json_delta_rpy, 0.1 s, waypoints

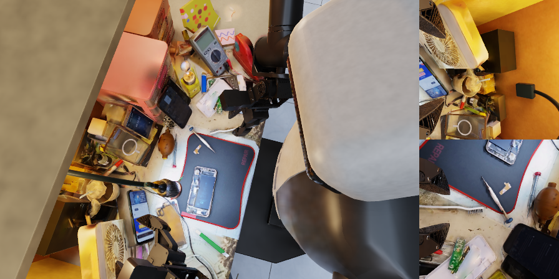R 198 -160 55, 34 17 -93, 43 -90 0, 46. L 374 232 243, 79 -11 -60, -15 -99 -1, 92. Camera 207 107 884, 6 -23 -97, -97 -25 0

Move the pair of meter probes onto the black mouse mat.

{"right": {"position": {"x": -28.6, "y": -48.8, "z": 0.0}, "rotation": {"roll": -2.3, "pitch": 5.5, "yaw": -9.9}, "grip": 0.52}}
